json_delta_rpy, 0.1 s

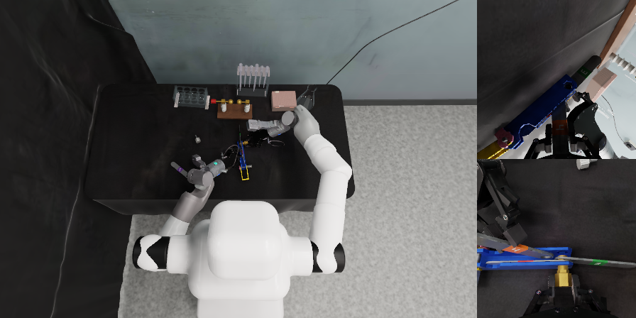R 502 -41 23, -11 70 -70, 99 16 0, 21. L 430 3 62, 61 -57 -55, 73 13 67, 22. Camera -6 10 1245, 33 -1 -94, 2 -100 1

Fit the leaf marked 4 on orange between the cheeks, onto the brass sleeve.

{"right": {"grip": 0.00}, "left": {"position": {"x": 2.4, "y": -0.1, "z": -0.1}, "grip": 0.00}}
